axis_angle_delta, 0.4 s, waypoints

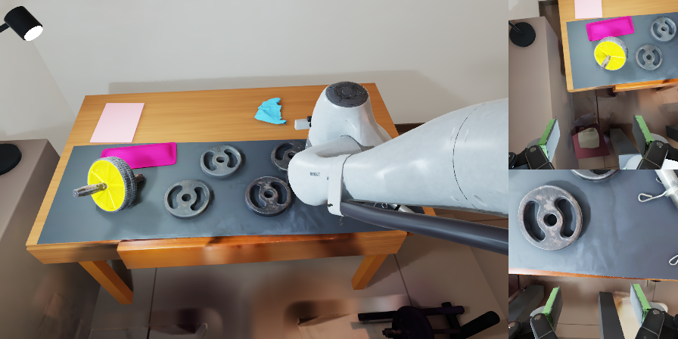R 495 -144 172, 17 2 -98, 16 -99 1, 82. L 347 512 517, 46 -3 -89, -2 -100 2, 88. Camera -2 -2 859, 63 1 -78, 0 -100 -1

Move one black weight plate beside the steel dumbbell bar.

right position: 7.7 10.4 -11.7; rotation: -0.12 0.86 0.50 10.0; gripper: 7.8
